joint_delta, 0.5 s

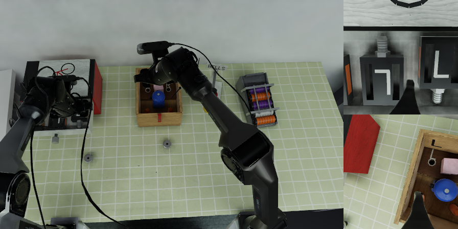R joints 33 121 -120 3 65 19, 441 6 208, 35 29 -89, 27 -94 -20, 48. L joints -9 99 -75 1 61 -9, 362 258 139, 15 1 -99, 2 -100 -1, 62. Camera -1 -7 909, 41 -6 -91, -5 -100 4

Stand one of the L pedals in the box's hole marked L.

R499401583622505441499 L489506508498482487501
